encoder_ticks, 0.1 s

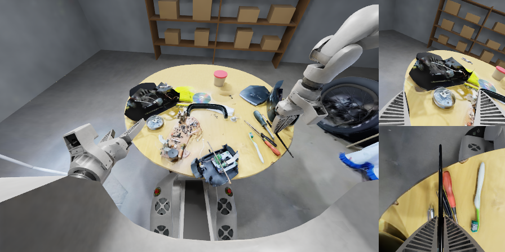R joints 54 -68 -142 -101 -47 63 32, 276 -370 74, 1 -1 -100, -18 98 -1, 7. L joints 142 -17 -9 -168 -18 32 -10, 214 252 175, 93 -1 -38, 12 -94 33, 119. Base. Head 0 50. Camera -115 23 572, 64 0 -77, 0 -100 0
2660,1271,431,903,1519,2768,2418,7,3661,1856,1948,137,1843,2410,1932,119,0,0,2048,2048,2618

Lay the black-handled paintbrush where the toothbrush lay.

2628,1253,468,966,1369,2820,2281,4,3661,1856,1948,137,1843,2410,1932,119,0,0,2048,2048,2618
